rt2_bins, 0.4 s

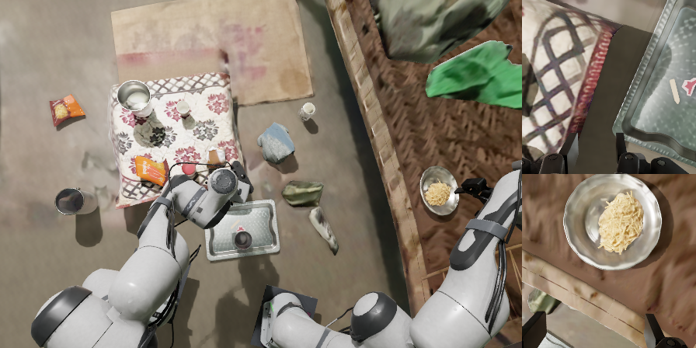R 536 -579 592, 0 0 -100, -52 -85 0, 85. L 378 124 238, 0 0 -100, -70 -71 0, 36. Camera 289 115 1386, 17 -10 -98, 28 -95 15

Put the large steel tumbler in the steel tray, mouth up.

0 128 128 128 128 128 128 7 156 161 144 138 119 148 154
